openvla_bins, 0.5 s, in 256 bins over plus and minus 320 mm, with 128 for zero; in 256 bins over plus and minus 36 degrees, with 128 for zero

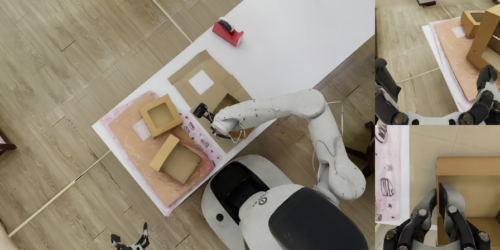R 136 -13 1372, -11 2 99, 62 -78 8, 3. L -229 401 1084, -32 -88 36, 94 -33 2, 120. Camera 1420, 0 -10 -100

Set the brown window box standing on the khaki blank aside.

128 126 113 128 128 128 0 128 128 128 128 128 128 255
